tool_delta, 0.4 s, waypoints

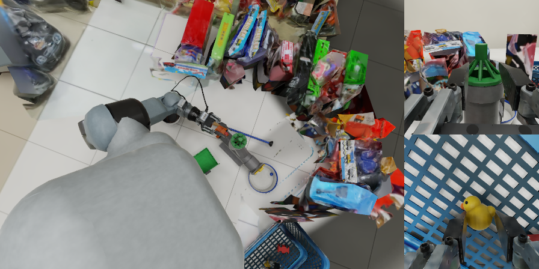R 336 1144 -473, 0 100 0, 16 0 99, 30. L 112 904 157, 85 -12 -51, -51 0 -86, 33. Camera 1191, 0 99 16, 100 0 0

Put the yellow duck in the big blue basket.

R500500515500500500470 L500500500500500500501
